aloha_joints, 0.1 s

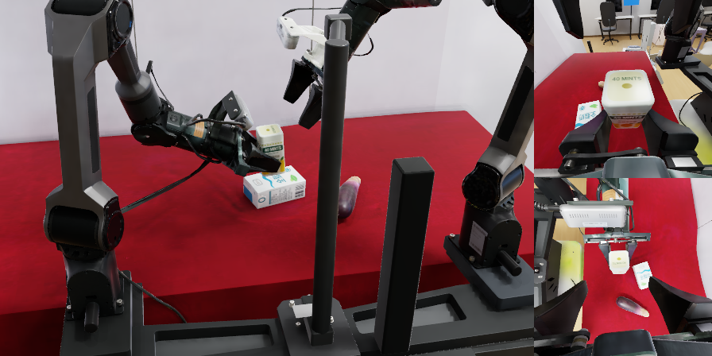R joints 35 82 -65 26 59 -64, 208 -47 245, -1 52 -85, 100 1 0, 100. L joints -26 102 -34 77 -54 -29, 212 2 149, 3 -91 -42, -100 -2 -2, 40. Camera -820 213 711, 85 -17 -50, -19 -98 0
[-0.455, 1.774, -0.599, 1.343, -0.942, -0.501, 0.40, 0.610, 1.436, -1.128, 0.459, 1.038, -1.119, 1.00]

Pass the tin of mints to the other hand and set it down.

[-0.459, 1.780, -0.598, 1.330, -0.969, -0.492, 0.29, 0.610, 1.436, -1.129, 0.459, 1.038, -1.119, 1.00]
